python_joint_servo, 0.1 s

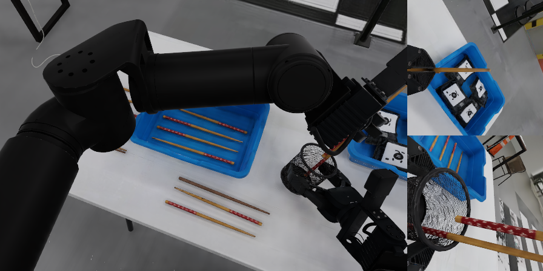R joints -3 -17 11 -106 -29 42 20, 515 -55 94, 64 66 -41, 55 -75 -36, 86. L joints -84 13 -79 -83 113 45 51, 573 -118 268, 59 -34 -73, -55 -83 -5, 6. Camera 136 43 835, 42 18 -89, 40 -92 0
right.servo_j([-0.057, -0.295, 0.187, -1.849, -0.509, 0.726, 0.346])
right.gripper.move(0.086)
left.servo_j([-1.473, 0.235, -1.386, -1.452, 1.964, 0.794, 0.896])
left.gripper.move(0.006)

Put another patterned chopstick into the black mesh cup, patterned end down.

right.gripper.move(0.045)
left.servo_j([-1.392, 0.281, -1.421, -1.521, 1.897, 0.736, 0.881])
left.gripper.move(0.000)
